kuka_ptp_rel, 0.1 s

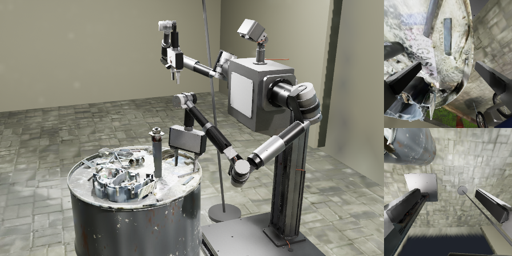R joints -158 -35 -142 -112 133 134 78, 280 -433 303, -1 -2 -100, 0 -100 2, 82. L joints 24 78 -39 -93 121 -120 -104, 447 211 88, 9 0 -100, -66 75 -6, 82. Camera 953 1677 824, -32 -88 -34, -94 34 0

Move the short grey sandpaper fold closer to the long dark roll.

L: PTP_REL {A1 0.93, A2 0.70, A3 -0.03, A4 0.49, A5 0.35, A6 -0.22, A7 -0.88}
L: GRIP(81.8)
